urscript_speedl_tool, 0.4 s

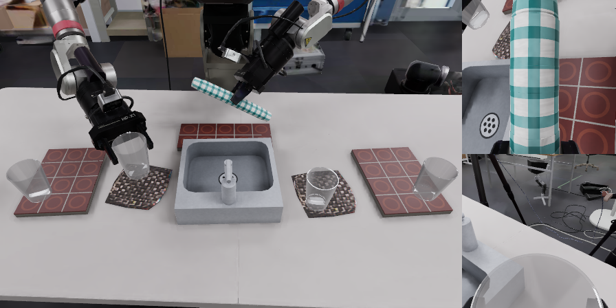R -212 450 473, 57 26 -78, -81 0 -59, 66. L 10 465 695, -67 58 -46, -24 42 87, 32. Camera 600, 0 69 72, 100 0 0

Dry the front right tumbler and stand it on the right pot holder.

speedl(in_tool([-0.037, 0.002, 0.009, 0.00, 0.00, 0.00]), a=5) # right
rq_move(181) # right
speedl(in_tool([-0.016, 0.025, 0.046, -0.41, -0.41, -0.01]), a=5) # left
rq_move(255) # left
